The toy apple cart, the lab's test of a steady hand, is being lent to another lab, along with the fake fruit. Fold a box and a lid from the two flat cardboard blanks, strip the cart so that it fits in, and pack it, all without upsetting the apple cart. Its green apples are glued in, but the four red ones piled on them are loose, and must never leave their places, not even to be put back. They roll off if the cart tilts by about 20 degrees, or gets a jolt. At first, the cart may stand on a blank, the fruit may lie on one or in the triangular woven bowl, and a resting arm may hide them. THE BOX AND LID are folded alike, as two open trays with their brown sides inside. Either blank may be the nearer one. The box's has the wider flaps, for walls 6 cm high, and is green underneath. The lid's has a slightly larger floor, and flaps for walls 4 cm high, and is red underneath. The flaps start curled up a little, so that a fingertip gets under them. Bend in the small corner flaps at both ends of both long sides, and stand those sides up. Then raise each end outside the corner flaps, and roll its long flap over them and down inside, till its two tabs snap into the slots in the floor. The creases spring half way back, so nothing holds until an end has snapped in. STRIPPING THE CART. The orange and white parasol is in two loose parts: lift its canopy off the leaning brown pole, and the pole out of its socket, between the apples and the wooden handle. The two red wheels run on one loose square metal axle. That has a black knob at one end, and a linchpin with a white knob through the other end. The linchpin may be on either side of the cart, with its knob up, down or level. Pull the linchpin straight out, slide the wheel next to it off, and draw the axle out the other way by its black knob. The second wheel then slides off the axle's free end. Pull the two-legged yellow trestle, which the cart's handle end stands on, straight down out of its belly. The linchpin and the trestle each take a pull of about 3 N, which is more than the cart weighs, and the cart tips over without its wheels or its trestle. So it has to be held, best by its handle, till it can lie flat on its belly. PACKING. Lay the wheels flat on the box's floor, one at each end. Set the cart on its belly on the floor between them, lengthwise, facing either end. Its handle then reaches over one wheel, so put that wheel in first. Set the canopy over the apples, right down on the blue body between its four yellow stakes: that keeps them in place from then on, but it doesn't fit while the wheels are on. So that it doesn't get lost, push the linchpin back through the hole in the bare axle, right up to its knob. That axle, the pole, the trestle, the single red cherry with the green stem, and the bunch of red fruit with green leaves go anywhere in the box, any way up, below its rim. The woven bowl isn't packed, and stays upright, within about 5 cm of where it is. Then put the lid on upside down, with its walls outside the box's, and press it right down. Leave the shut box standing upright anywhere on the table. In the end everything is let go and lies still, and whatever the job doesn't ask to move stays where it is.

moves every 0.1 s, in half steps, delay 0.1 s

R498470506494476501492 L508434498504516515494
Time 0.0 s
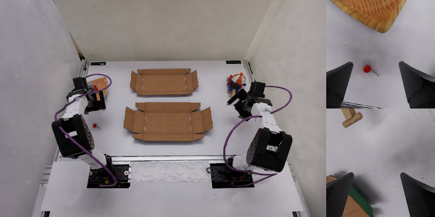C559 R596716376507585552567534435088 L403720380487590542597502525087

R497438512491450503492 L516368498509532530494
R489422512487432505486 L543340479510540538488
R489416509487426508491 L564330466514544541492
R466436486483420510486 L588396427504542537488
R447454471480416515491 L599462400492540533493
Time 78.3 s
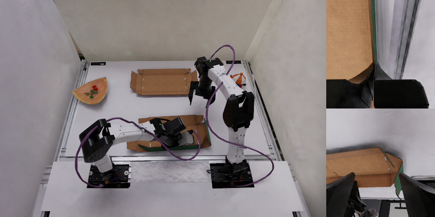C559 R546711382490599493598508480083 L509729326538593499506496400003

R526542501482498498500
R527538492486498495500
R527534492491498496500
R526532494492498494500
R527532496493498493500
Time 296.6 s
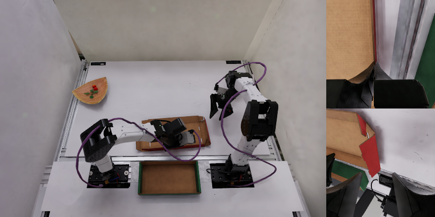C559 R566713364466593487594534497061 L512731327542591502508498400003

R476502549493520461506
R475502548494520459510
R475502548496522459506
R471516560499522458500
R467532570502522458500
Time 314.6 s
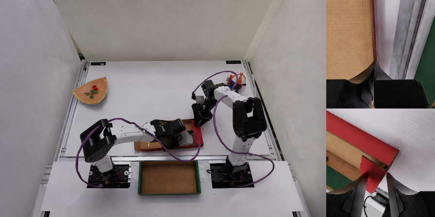C559 R546728359457589484584546529035 L510732327538592502508499400003

R496510517502506501500 L504500493
R495508518504506501500 L504500493
R495508518504506501500 L504500493
R495508518504506501500 L504500493
R495510518504506501500 L504500493
R495510518504506501500 L504500493
R495510518504506501500 L504500493
R495508518504506501500 L504500493
R495510518504506501500 L504500493
R495510518504506501500 L504500493
R495510518504506501500 L504500493
R495508518504506501500 L504500493
R495508518504506501500 L504500493
R500500514509516508500 L498500499500500500499
R506492509513526516500 L493502503502498504499
R507494507514536522500 L493502503
R508494510514540526500 L493502503
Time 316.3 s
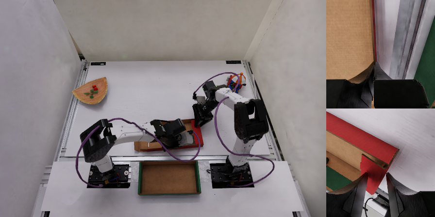C559 R546728356453587488584549524034 L510732327538592502508499400003

R505496525516544526500 L493502503
R505498532520546523500 L495502504
R503496538521536505500 L497500501502498501499
R505494547522524486500 L500500500500500500499
R504496551519514472500
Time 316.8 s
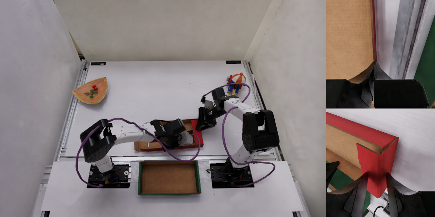C559 R546728353444583501582556509033 L510732327538592502508499400003

R505498549519512465500
R506506548518510456494
R506512548517510454494
R507516546518510449493
R506516548516510448495
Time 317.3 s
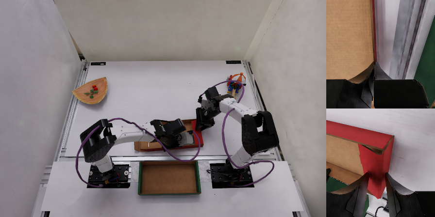C559 R546730353465594503593534511029 L510732327538592502508499400003

R506520548517512451494
R506522548516512455500
R506524548519512457495
R507522551519512457500
R510528550519512469495
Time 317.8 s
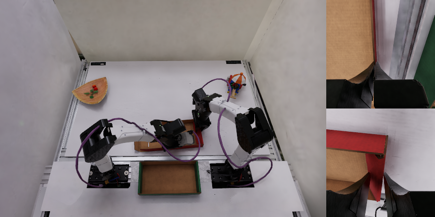C559 R547733352492600503599507513024 L510732327538592502508499400003

R511530551521510480500
R510524553520510492507
R508518556522508496500
R508516556522508496500
R511508556522506496490
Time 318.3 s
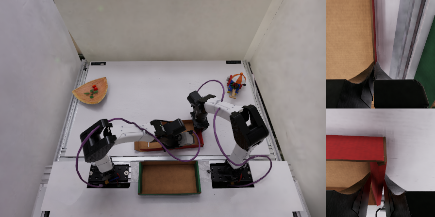C559 R548736351499600502599501512021 L510732327539592502508499400003

R514500558524506497490
R512498557524506497480
R511492556523506499485
R509486554523504501489
R505488554522502503492
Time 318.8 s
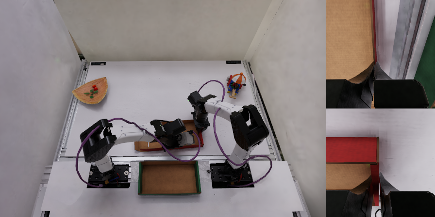C559 R549736351501600502600498510008 L510732327539592502508499400003

R505488554522502503492
R505488554522502503492
R505488554522500503492
R500492550522500503492
R493496546519500504492
R490498544517500504492
R491498545518500505492
R493498546518502505492
R493498546518502505492
R493498546518502505492
R493498546518502505492
R493498546518502505492
R493498546518502505492
R493498546518502505492
R491498545517500504492
R491498542517500504492
R491498542517500504492
R491498542517500504492
R491498542517500504492
R491498542517500504492
R491498542517500504492
R492498540517500504492
R491498538515500503492
R491498538515500503492
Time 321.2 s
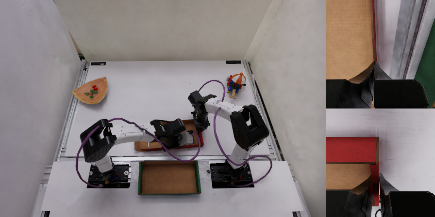C559 R549736352500600503600499509008 L510732327539592503509499400003

R491498538515500503492
R490498537515500503492
R491498538515500503492
R492498536515500503492
R492498536515500503492
R492498536515500503492
R492498536515500503492
R492498536515500503492
R492498536516500501492
R491498535515502503492
R490498532513502502492
R490498532513502502492
R490498532513502502492
R490498532513502502492
R490498532513502502492
R491498530513502502492
R491498530513502502492
R491498530513502502492
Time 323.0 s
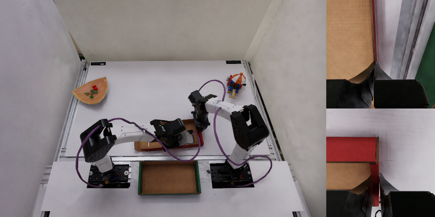C559 R549736353499600504599501510008 L510732328539592503509500400003

R494498527512502501492
R494498523509502501492
R494498523509504501492 L501500496
R494498523509504501492
R493496510505500503492 L502492501500500500519
R492494497500496507492 L504486505500500500519
R493494496498496506492 L503486507500500500516
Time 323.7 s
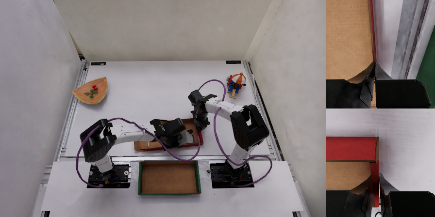C559 R547736356497600508599502512008 L510731327539592502507499400019

R501494481493498503492 L500486510
R506494477491502499492 L494464508502494501500
R510494475489504498492 L487442508503492499500
R514498476490508493492 L479424505503492499500
R521502476491510489492 L473412504503492499500
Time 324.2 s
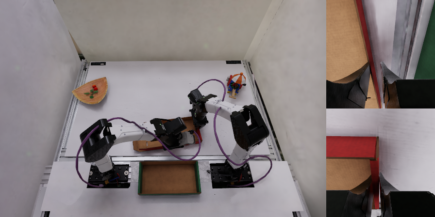C559 R546736357493599509599506516008 L510728327540592500503499400020

R522502474489512488492 L461412500499468502500
R524502472489512488492 L449422497494444505500
R524502472489510488492 L426456488489418512500
R522502471488510489492 L409482481487402515500
R522502471488510489492 L404498481488392514495
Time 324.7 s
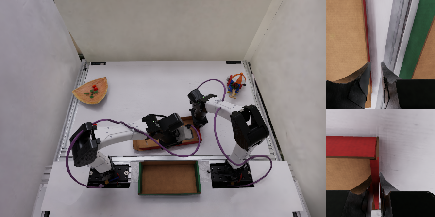C559 R546736357493599510599505515008 L506717325541591503519495402020

R522502471488510489492 L400510483488388514495
R522502471488510489492 L407508488492384509492
R522502471488510489492 L413504496495382504495
R522500471488508489492 L413502504498380499494
R519500472487506491492 L411500510501378496500
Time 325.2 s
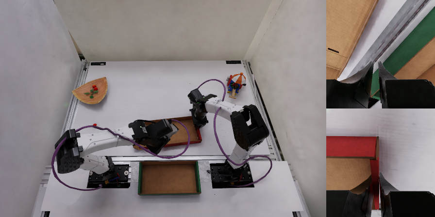C559 R546736357495599511599504512008 L492718319533593515572486432010

R517500471487504491492 L411500517502378494500
R516500470487502494492 L409500523503376492500
R515500471487500494492 L408502525504378491493
R515500471487500494492 L405502525505378489493
R515500471487500494492 L428534528506406495500
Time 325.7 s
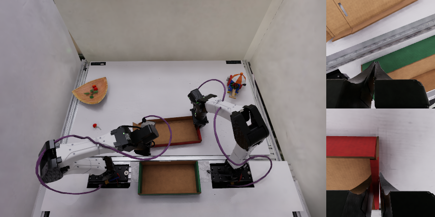C559 R547736357496599511599503511008 L480717318528591529596476483000

R515500471487500494492 L451564532507432500500
R515500471487500494492 L470590533508458506500
R515500471487500494492 L484592535511470505500
R515500471487498494492 L501548563515478496500
R515500471487498494492 L513504588517480490500
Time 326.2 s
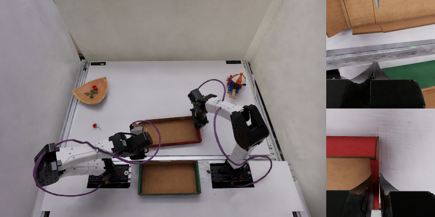C559 R547736357497599510599502510008 L474732317519593531598479503000

R511500473489498495492 L512480607518482488500
R511500473489498495492 L504482604516490494500
R511500473489498495492 L500484599514494497500
R511500473489498495492 L497484597514496500500
R509500472488496497492 L494438569514494500500
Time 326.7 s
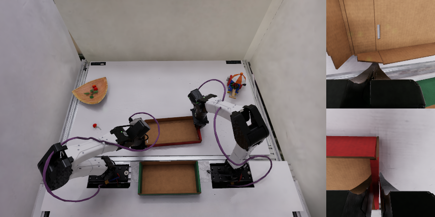C559 R547736357498599511600502508008 L474732332522592533596474508000

R507500476489494498492 L494390544516492501500
R506500477489494498492 L495396572514492500500
R505502479491496499492 L483432607511492502500
R506502480491496499492 L462484634503490509500
R505502482491496499492 L456508639500492514500
